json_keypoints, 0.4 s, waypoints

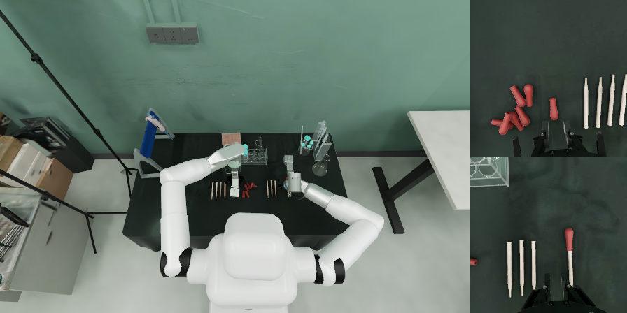R 458 -193 56, 37 1 -93, 3 -100 0, 16. L 459 68 63, -7 -1 -100, -7 100 -1, 23. Camera -120 35 1283, 53 3 -85, 4 -100 -1
{"right": {"points": [413.8, -194.5, 168.0, 457.1, -175.3, 56.3, 458.2, -211.0, 56.3]}, "left": {"points": [467.3, 69.1, 182.6, 458.0, 89.1, 62.7, 460.8, 46.2, 63.0]}}

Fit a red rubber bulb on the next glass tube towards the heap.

{"right": {"points": [411.0, -166.3, 170.7, 453.0, -147.4, 58.4, 453.7, -183.8, 58.5]}, "left": {"points": [467.7, 70.3, 182.9, 458.4, 90.1, 63.0, 461.3, 47.7, 63.3]}}
